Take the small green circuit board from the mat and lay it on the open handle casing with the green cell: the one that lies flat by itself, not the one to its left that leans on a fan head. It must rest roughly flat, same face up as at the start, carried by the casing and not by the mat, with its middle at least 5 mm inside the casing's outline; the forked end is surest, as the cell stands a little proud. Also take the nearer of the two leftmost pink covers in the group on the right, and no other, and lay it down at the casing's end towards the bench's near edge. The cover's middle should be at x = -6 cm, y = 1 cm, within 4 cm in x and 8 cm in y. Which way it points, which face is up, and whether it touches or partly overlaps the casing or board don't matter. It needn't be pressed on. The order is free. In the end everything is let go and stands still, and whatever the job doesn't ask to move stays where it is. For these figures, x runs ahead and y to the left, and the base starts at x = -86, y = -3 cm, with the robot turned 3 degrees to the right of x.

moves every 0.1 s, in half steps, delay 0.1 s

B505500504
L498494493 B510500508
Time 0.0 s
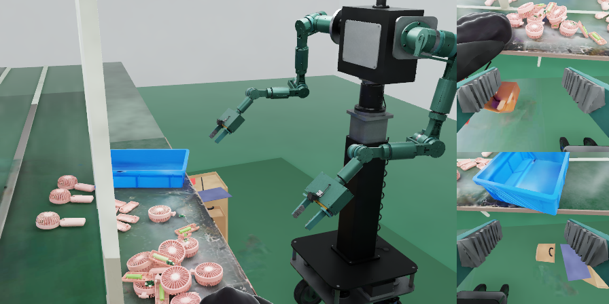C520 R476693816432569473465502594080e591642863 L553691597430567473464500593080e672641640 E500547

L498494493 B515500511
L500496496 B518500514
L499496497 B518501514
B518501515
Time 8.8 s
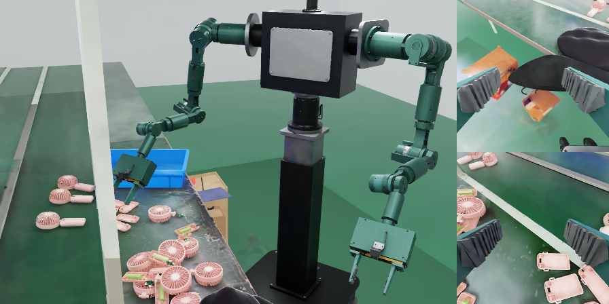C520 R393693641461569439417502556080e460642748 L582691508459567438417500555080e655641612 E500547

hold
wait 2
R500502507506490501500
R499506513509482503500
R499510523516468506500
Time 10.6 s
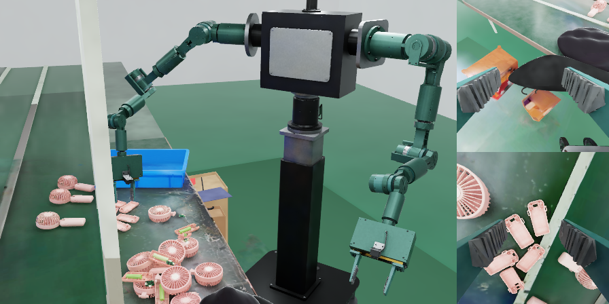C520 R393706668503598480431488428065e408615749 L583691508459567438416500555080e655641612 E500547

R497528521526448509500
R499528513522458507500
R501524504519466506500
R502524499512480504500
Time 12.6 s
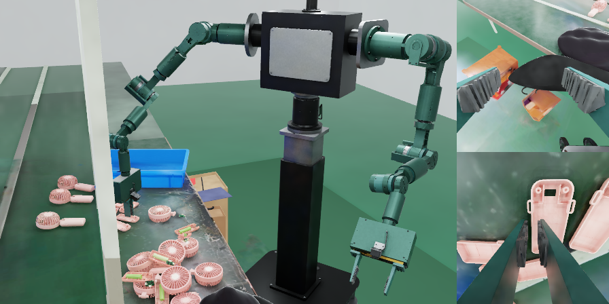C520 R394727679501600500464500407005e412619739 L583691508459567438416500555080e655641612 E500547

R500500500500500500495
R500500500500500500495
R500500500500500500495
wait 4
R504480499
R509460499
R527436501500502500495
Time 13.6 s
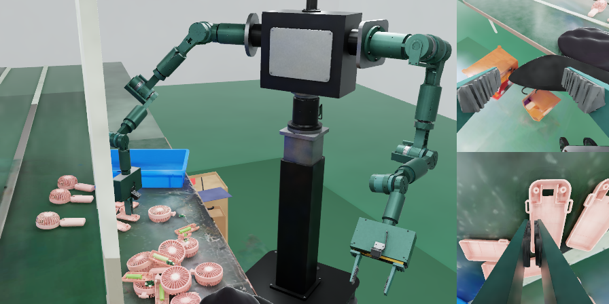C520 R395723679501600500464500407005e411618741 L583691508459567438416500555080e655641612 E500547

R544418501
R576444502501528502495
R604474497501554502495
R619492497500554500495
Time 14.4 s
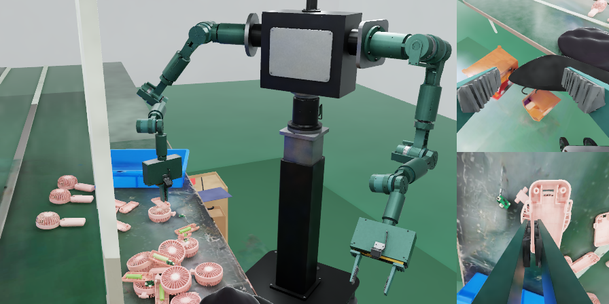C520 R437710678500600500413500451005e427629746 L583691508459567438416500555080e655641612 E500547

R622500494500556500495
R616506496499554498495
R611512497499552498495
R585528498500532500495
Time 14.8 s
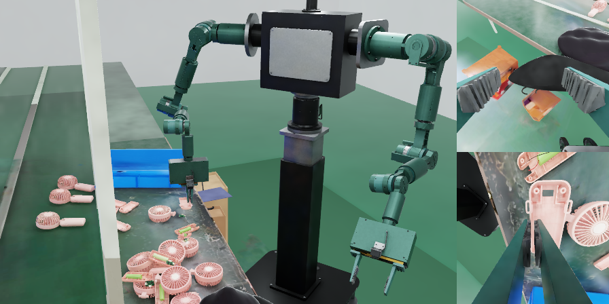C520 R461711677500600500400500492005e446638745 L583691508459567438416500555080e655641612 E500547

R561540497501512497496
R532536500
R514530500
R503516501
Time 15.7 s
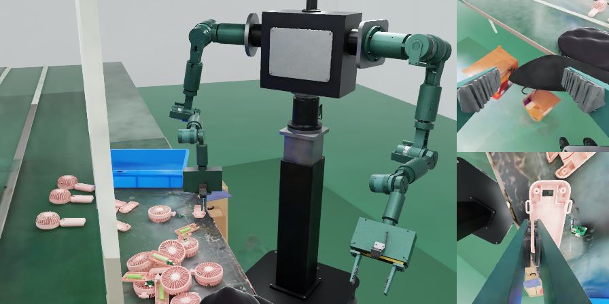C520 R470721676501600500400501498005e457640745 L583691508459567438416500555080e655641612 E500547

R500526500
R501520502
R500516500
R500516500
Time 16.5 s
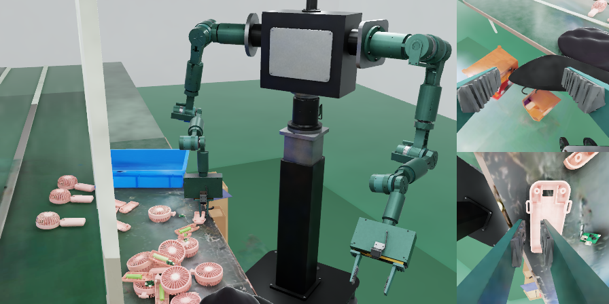C520 R470727677500600500400500498019e459641745 L583691508459567438416500555080e655641612 E500547

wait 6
R500478500
R500458500
R483436504499506498512
R463420510499512498512
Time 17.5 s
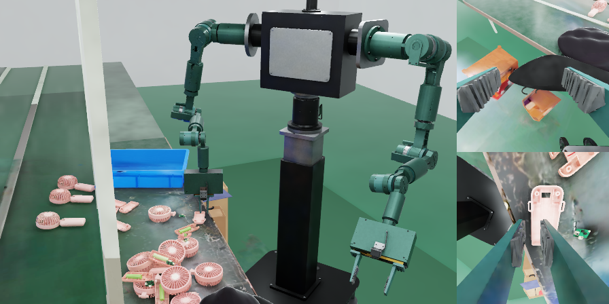C520 R469718677500600499400500499026e456640746 L583691508459567438416500555080e655641612 E500547

R427454518500514500516
R402488523500514500511
R412506524501512502511
R432516517500510500507
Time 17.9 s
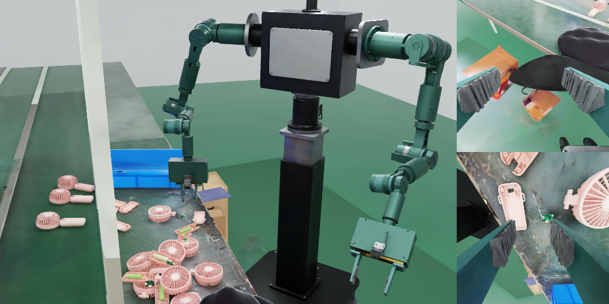C520 R451712681500600499400500510046e449638750 L583691508459567438416500555080e655641612 E500547

R465524509
R491530504
R501516502
hold
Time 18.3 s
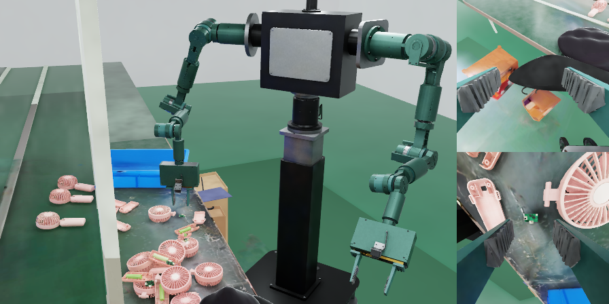C520 R447717682501600499401501512049e446638752 L583691508459567438416500555080e655641612 E500547

hold
hold
R503520498500502500491
R506540498501502502491
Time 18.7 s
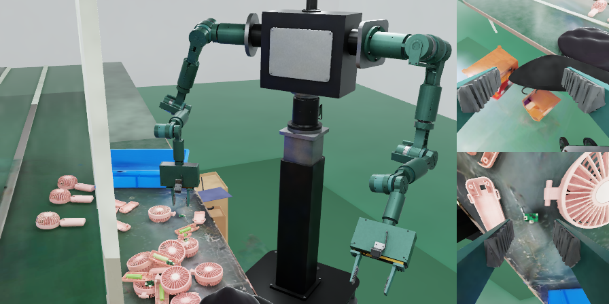C520 R447719682501600499401501513044e447638752 L583691508459567438416500555080e655641612 E500547

R506540498
R503536501
R500528500
R500520500
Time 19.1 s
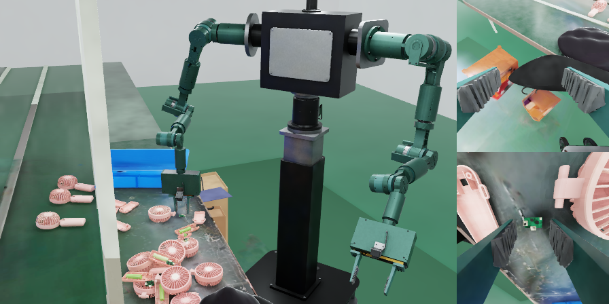C520 R448727682500600500401500513041e449639751 L583691508459567438416500555080e655641612 E500547

R502510499500500500477
R502502499502500499477
R500500500500500500486
R500500500500500500492
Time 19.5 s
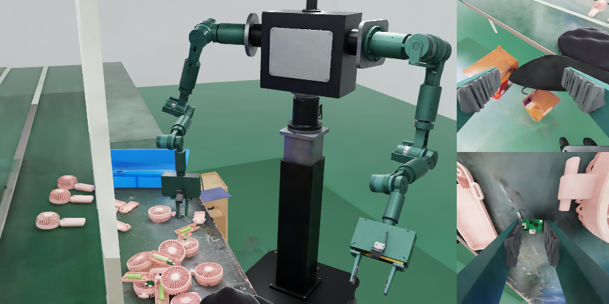C520 R448728682500600500401500513026e450639750 L583691508459567438416500555080e655641612 E500547

R500500500499500498493
R500500500499500498493
hold
hold
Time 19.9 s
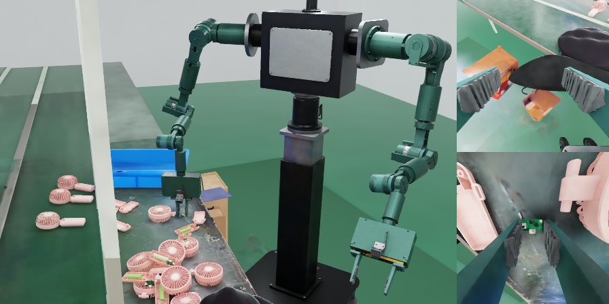C520 R448728682501600500401501513026e450639750 L583691508459567438416500555080e655641612 E500547

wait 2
R500480500500506500490
R500460500500512500490
R503440491500528500490
R506422484500544500490
R523448448498550501490
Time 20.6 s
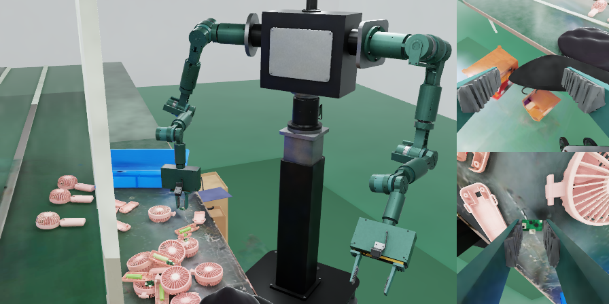C520 R449715681501600500406501534026e454640747 L583691508459567438416500555080e655641612 E500547

R538480416498554501490
R543492407500554500490
R541498411500550500490
R534510429499540498490
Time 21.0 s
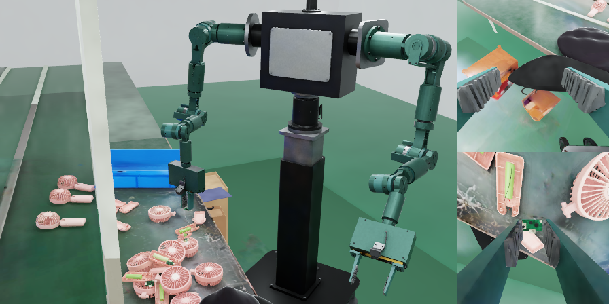C520 R456713663500600500427500569026e466641733 L583691508459567438416500555080e655641612 E500547

R526520446499532498490
R512524472500518500490
R504526492
R500514500
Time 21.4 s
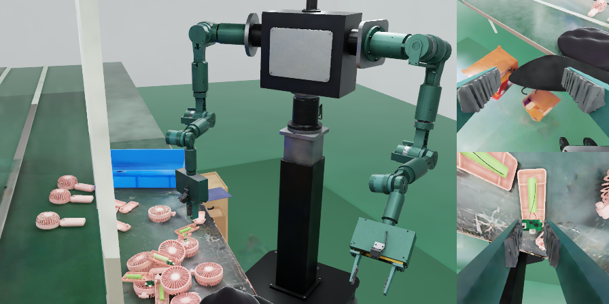C520 R460718655500600500438500578026e473640724 L583691508459567438416500555080e655641612 E500547

hold
hold
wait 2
R501514502500496500490
R502526503498492501490
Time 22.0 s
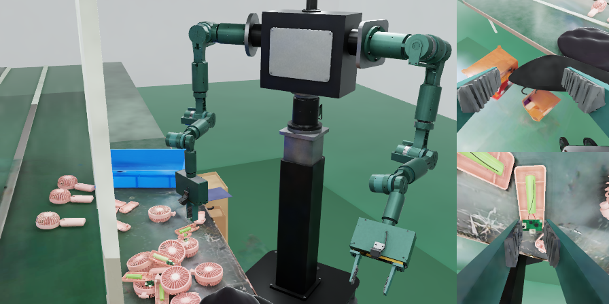C520 R460719655500600500437500578026e473640724 L583691508459567438416500555080e655641612 E500547

R501524502
R501522502
R500516500
R500512500
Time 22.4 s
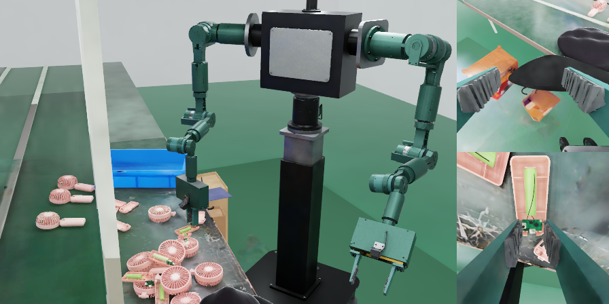C520 R460724656500600499436500577026e473640725 L583691508459567438416500555080e655641612 E500547

R500506500500498500514
R500502500500498500514
R500500500499500498508
hold
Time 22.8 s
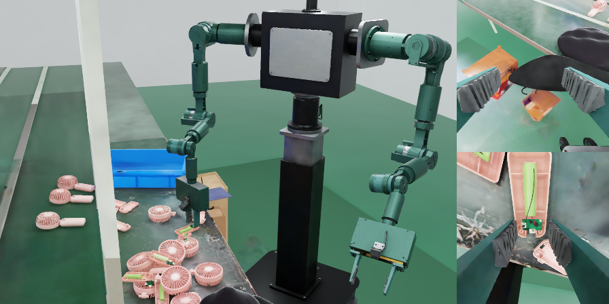C520 R460725656500600499435501576039e473640725 L583691508459567438416500555080e655641612 E500547

hold
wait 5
R500478500
R502456499
R499432503500500500520
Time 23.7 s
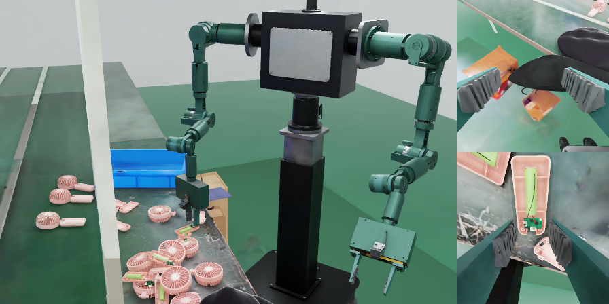C520 R460720656500600499435501576039e472640725 L583691508459567438416500555080e655641612 E500547

R497412509500500500520
R491418518500500500525
R488430525500500500515
R491452523501500502512
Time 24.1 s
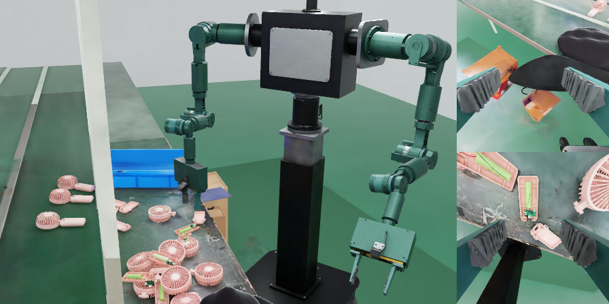C520 R458702660500600499435501576073e471641727 L583691508459567438416500555080e655641612 E500547

R494470516501500502506
R496486508
R498498501
hold
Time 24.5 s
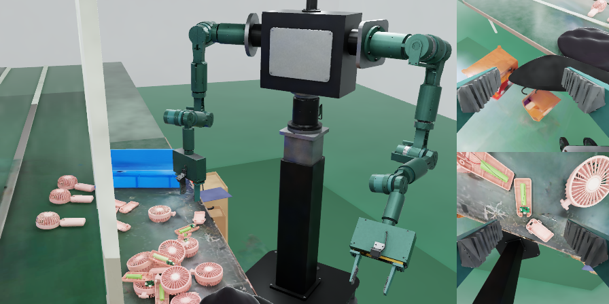C520 R457699662499600499435500576079e470641728 L583691508459567438416500555080e655641612 E500547

hold
hold
hold
hold
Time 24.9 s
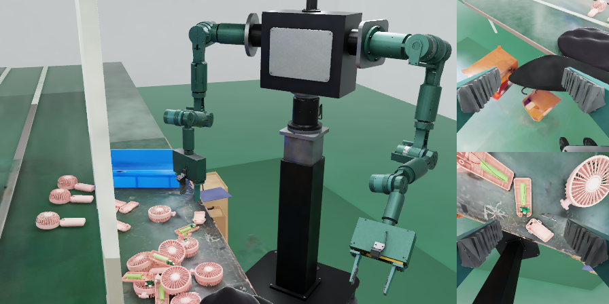C520 R457699662499600499435500576079e470641728 L583691508459567438416500555080e655641612 E500547

hold
hold
hold
hold
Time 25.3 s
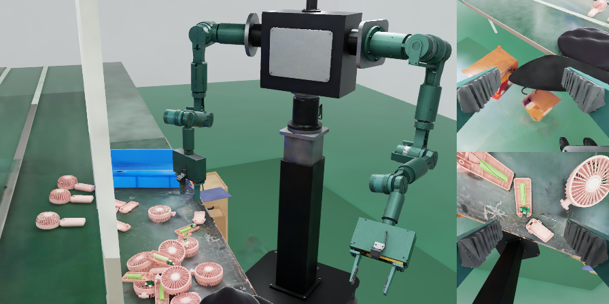C520 R457699662499600499435500576079e470641728 L583691508459567438416500555080e655641612 E500547

hold
hold
hold
hold
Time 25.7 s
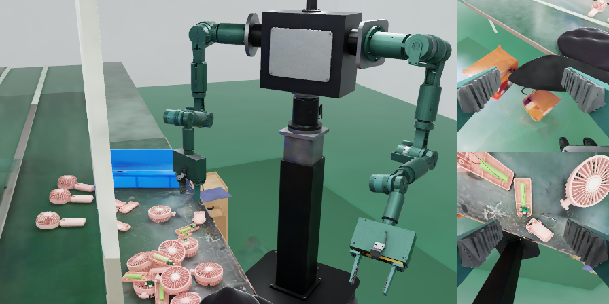C520 R457699662499600499435500576079e470641728 L583691508459567438416500555080e655641612 E500547

done
